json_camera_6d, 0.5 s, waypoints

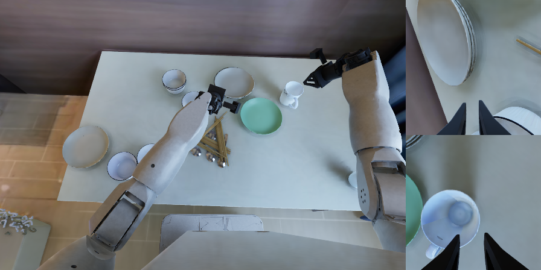R 447 -230 852, -32 4 95, 79 -54 29, 24. L 64 -162 858, 25 -27 93, -30 89 34, 13. Base. Head 0 67. Camera 841, 1 -39 -92
{"right": {"position": [0.447, -0.230, 0.852], "rotation": [-0.525, -0.839, -0.146, 0.788, -0.543, 0.290], "gripper": 0.024}, "left": {"position": [0.064, -0.162, 0.858], "rotation": [0.922, 0.361, -0.143, -0.296, 0.892, 0.341], "gripper": 0.013}, "base": [0.000, 0.000, 0.000], "head": [0.000, 1.162]}

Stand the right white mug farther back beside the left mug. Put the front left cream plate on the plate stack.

{"right": {"position": [0.512, -0.145, 0.799], "rotation": [-0.514, -0.846, -0.142, 0.797, -0.532, 0.287], "gripper": 0.026}, "left": {"position": [-0.088, -0.085, 0.818], "rotation": [0.964, 0.246, -0.102, -0.202, 0.926, 0.318], "gripper": 0.014}, "base": [0.000, 0.000, 0.000], "head": [0.000, 1.164]}
